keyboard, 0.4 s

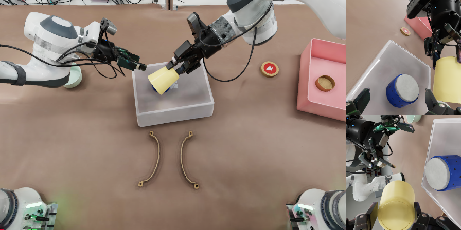R -5 621 408, -81 34 -48, 31 94 15, 57. L -113 662 465, 83 55 3, 37 -51 -77, 84. Camera 867, 0 93 37, 100 0 0

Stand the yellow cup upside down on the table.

R> a31 s105 i12 q10 l7 x40 L> d24 f2 s17 i1 e4 j24
